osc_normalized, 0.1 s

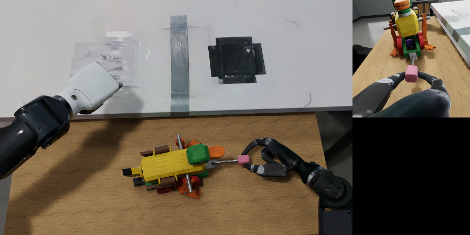R 437 -176 -7, -15 91 -39, 99 13 -9, 21, tips 0 104 169, 1 144 186, -13 98 116, -31 103 119, -51 105 116. L 536 160 118, 20 -17 -96, 66 -71 26, 34, tips 37 89 175, 37 141 185, 37 94 119, 53 96 115, 70 102 112. Camera 126 -17 905, 42 2 -91, 4 -100 0

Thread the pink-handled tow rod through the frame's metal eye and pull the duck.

[-0.004, -0.003, -0.005, 0.000, 0.003, -0.005, 1.00, 0.000, 0.000, 0.000, 0.000, 0.000, 0.000, 0.000, 0.000, 0.000, 0.000, 0.000, 0.000, 0.000, 0.000, 0.000, 0.000, 0.000, 0.000, 0.000, 0.000, 0.000, 0.07, 0.000, 0.000, 0.000, 0.000, 0.000, 0.000, 0.000, 0.000, 0.000, 0.000, 0.000, 0.000, 0.000, 0.000, 0.000]
